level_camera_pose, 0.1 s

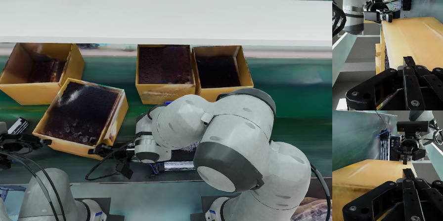R -293 797 247, -99 16 2, -16 -99 6, 0. L -488 800 289, 99 11 7, -11 99 -3, 1. Camera 942, 3 87 50, 100 -3 0
R427699312401516502484401506000 L378700322599511507489599497001

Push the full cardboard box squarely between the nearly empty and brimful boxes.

R428698318402516507484401506000 L380698329599511510489599498000
